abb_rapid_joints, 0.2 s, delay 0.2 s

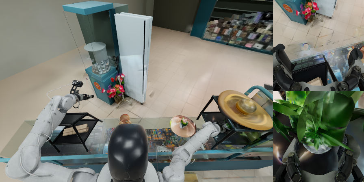R joints -40 -60 136 -70 -111 15 49, 383 -854 164, 25 -89 -37, -96 -27 0, 89. L joints 99 36 -121 -86 -35 0 -45, 563 355 432, 80 -19 -57, -24 -97 -1, 120. Camera -67 -43 1105, 70 -1 -71, -2 -100 0
T_ROB_R: MoveAbsJ [-39.9,-60.4,135.7,-70.1,-110.9,15.0,48.9], vmax, fine, tool0;
T_ROB_R: g_MoveTo 89.2;
T_ROB_L: MoveAbsJ [98.5,35.7,-120.6,-86.2,-34.5,-0.1,-45.0], vmax, fine, tool0;
T_ROB_L: g_MoveTo 120.2;

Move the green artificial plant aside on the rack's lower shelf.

T_ROB_R: MoveAbsJ [-38.8,-59.3,135.6,-67.6,-110.7,15.0,47.7], vmax, fine, tool0;
T_ROB_R: g_MoveTo 87.6;
